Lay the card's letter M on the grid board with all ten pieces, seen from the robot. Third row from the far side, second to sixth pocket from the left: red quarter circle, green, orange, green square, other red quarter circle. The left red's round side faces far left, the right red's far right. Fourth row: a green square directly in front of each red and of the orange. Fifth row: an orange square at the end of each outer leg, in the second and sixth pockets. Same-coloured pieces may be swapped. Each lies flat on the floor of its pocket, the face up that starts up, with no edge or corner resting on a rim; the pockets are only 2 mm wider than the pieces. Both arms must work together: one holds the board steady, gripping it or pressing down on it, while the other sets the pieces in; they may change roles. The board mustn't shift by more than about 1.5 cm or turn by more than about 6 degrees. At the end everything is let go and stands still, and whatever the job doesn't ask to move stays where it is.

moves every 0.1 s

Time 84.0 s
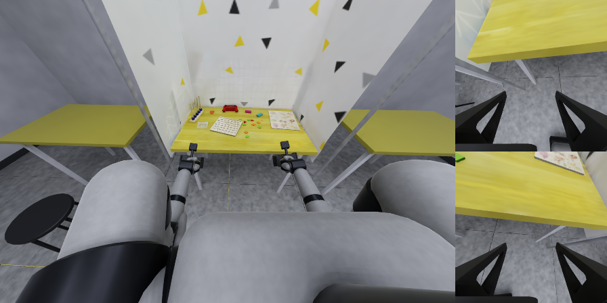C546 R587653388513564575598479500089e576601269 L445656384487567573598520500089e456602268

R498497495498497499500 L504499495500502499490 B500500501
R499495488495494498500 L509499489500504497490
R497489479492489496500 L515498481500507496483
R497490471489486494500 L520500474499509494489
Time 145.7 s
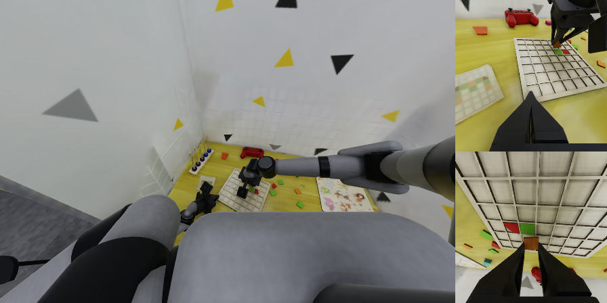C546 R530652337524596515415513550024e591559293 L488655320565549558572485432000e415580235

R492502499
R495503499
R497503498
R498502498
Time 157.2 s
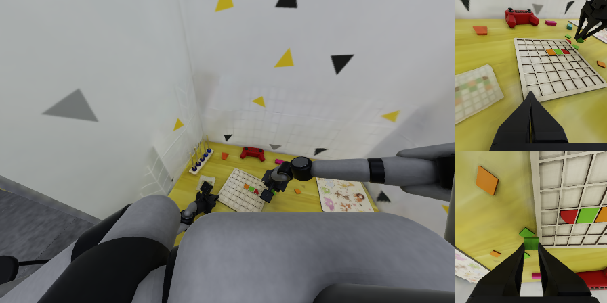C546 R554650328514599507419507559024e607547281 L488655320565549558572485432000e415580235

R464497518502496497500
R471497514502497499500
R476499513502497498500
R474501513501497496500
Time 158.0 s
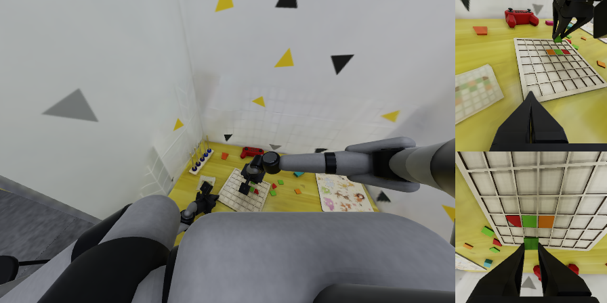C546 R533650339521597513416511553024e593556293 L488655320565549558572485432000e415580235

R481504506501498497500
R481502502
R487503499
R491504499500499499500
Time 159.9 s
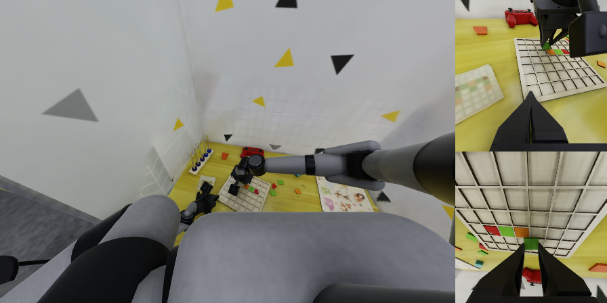C546 R522652340522596515415512551024e584562297 L488655320565549558572485432000e415580235

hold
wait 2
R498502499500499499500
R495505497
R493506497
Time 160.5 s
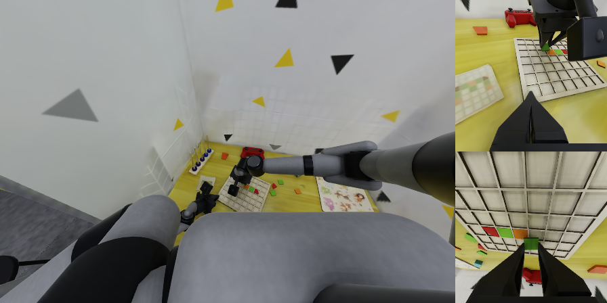C546 R521653340523596515414513550024e583563297 L488655320565549558572485432000e415580235

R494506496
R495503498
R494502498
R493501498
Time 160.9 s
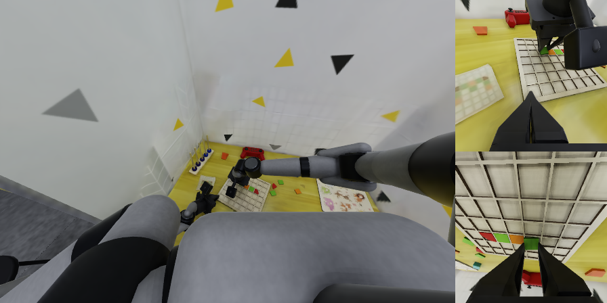C546 R518655339523596515414513550024e581564297 L488655320565549558572485432000e415580235

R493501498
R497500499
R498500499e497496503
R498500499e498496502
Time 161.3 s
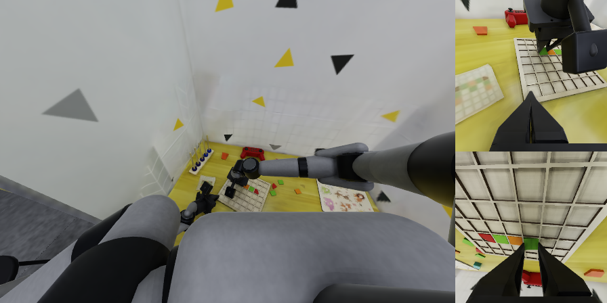C546 R518655339524596515414513550024e580564298 L488655320565549558572485432000e415580235

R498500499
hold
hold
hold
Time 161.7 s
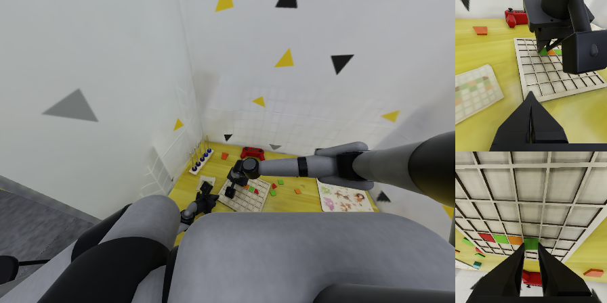C546 R518655339524596516414513550024e580564298 L488655320565549558572485432000e415580235

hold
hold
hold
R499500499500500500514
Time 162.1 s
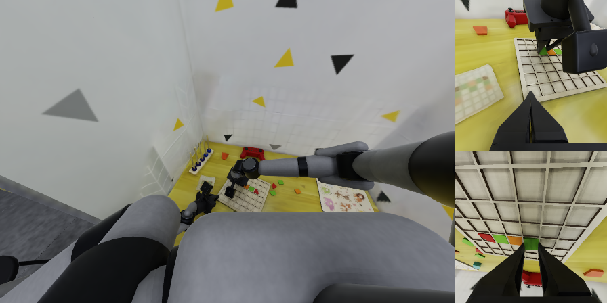C546 R518655339523596515414513550025e580564298 L488655320565549558572485432000e415580235

R499500499500500500508
hold
hold
hold
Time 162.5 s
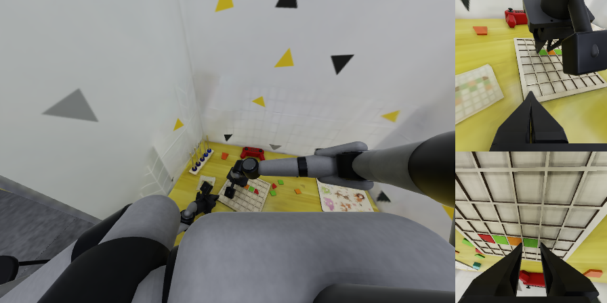C546 R517655338523596515414513550032e580563298 L488655320565549558572485432000e415580235

hold
R501496501
R501492501
R509490500499501501504
R515487501499502502500
R531491502499504503500
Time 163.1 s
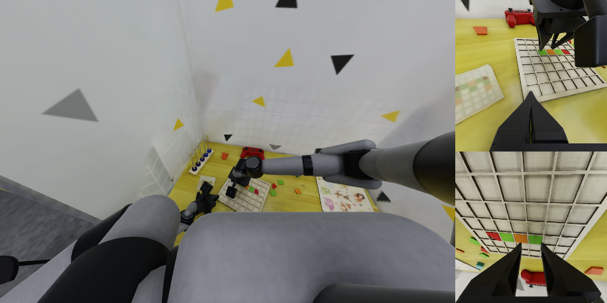C546 R520652337521597513415512551035e584561297 L488655320565549558572485432000e415580235

R538493503499506504500
R535495503499505504500
R535496502498505504500
R535495501498505505500
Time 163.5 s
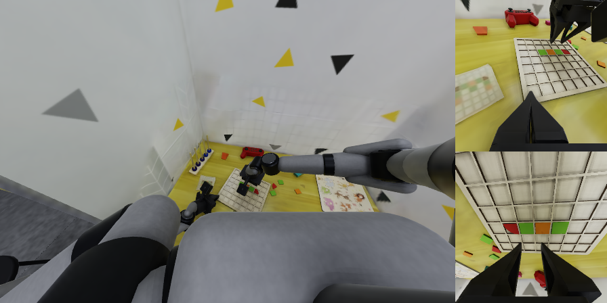C546 R533651337515598509418507557035e594556292 L488655320565549558572485432000e415580235

R541496502498506505500
R530497502499504503500
R529498502499504503500
R529498500498504505500
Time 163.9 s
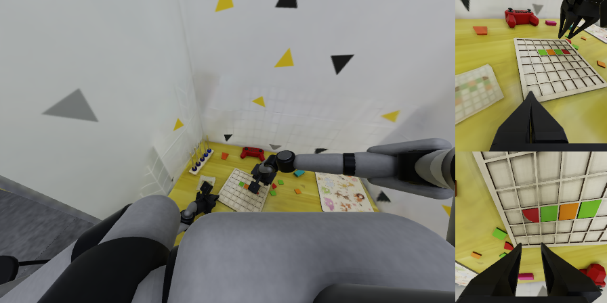C546 R544650337509599506421504561035e601552287 L488655320565549558572485432000e415580235

R538498501498506505500
R531500500498505503500
R525501500498504503500
R521502500498503503500
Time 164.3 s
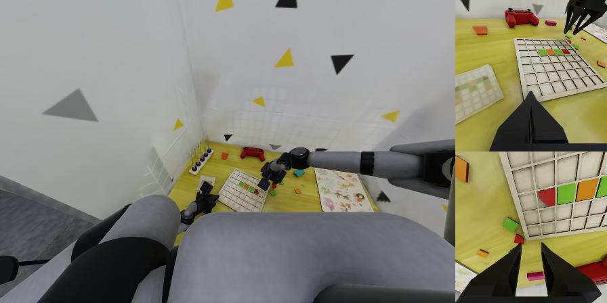C546 R554649337503600503424500565035e606548283 L488655320565549558572485432000e415580235

R524503499498503502500
R522504499498503501500
R514505499499503502500
R510506500
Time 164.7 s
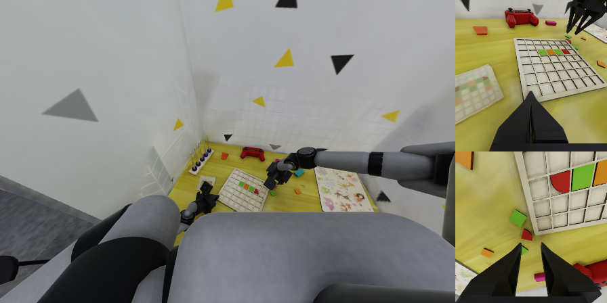C546 R560651337501600502426499568035e607547281 L488655320565549558572485432000e415580235

R510507498499501501500
R508506499
R505506500
R503507500
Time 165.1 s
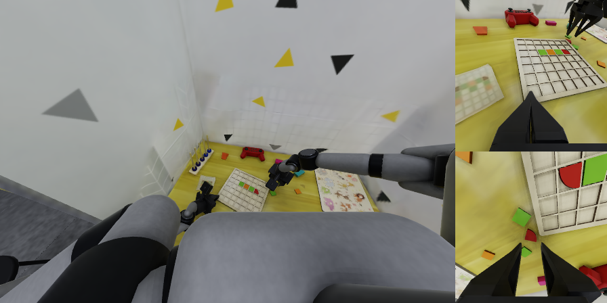C546 R562653337501600501427500569035e608548280 L488655320565549558572485432000e415580235

R502506500
R501505500
R499505502
R499503502
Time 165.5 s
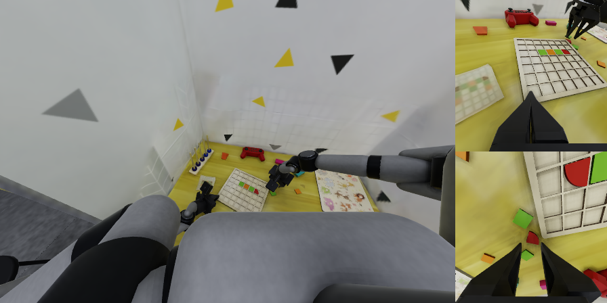C546 R563655336500600500428500569035e607549280 L488655320565549558572485432000e415580235

hold
hold
hold
hold
hold
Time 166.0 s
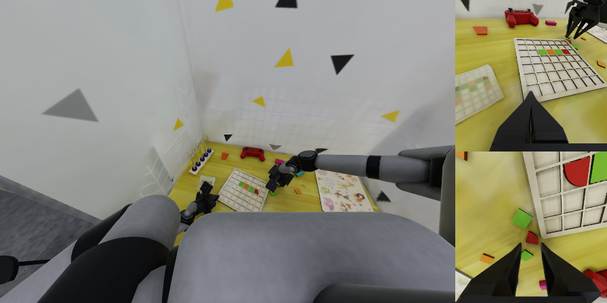C546 R563655336500600500428500569035e607549280 L488655320565549558572485432000e415580235

hold
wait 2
R501503501500501500500
R500506501
R500508500
